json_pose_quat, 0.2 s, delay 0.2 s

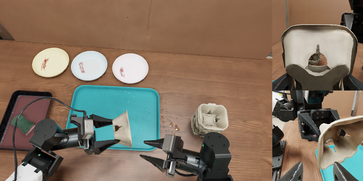R 167 -72 282, 21 96 -17, 98 -22 -2, 37. L 217 23 266, 24 -97 -1, -97 -24 5, 59. Camera 51 -42 847, 47 2 -88, 7 -100 2
{"right": {"position": [0.167, -0.072, 0.282], "rotation": [0.408, -0.599, -0.475, -0.499], "gripper": 0.037}, "left": {"position": [0.217, 0.023, 0.266], "rotation": [0.448, 0.569, -0.425, 0.544], "gripper": 0.059}}

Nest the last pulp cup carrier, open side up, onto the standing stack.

{"right": {"position": [0.166, -0.072, 0.281], "rotation": [0.414, -0.599, -0.475, -0.494], "gripper": 0.038}, "left": {"position": [0.214, 0.025, 0.271], "rotation": [0.450, 0.563, -0.426, 0.547], "gripper": 0.018}}
